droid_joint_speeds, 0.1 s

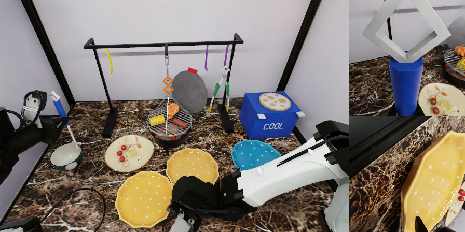R joints 82 104 54 -1 12 -75, 102 25 45, 30 57 -77, 37 67 64, 18. L joints 10 45 32 -2 30 8, 309 366 250, 90 -35 -24, -36 -93 0, 18. Camera -173 13 659, 76 -1 -65, -2 -100 -2

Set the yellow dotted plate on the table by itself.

[0.00, 0.03, 0.02, -0.01, 0.00, 0.00, 0.80, 0.00, 0.00, 0.00, 0.00, 0.00, 0.00, 0.89]
